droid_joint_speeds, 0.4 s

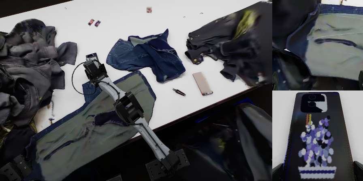R joints 20 165 143 -16 14 11, 683 33 13, 80 3 -59, 3 -100 0, 77. L joints 56 78 86 -78 14 33, 189 378 250, 39 13 -91, 35 -94 1, 98. Camera 77 -30 826, 40 -15 -90, -35 -94 0

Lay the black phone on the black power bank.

[0.00, -0.20, -0.14, 0.09, 0.02, -0.01, 0.63, 0.00, 0.00, 0.00, 0.00, 0.00, 0.00, 0.00]
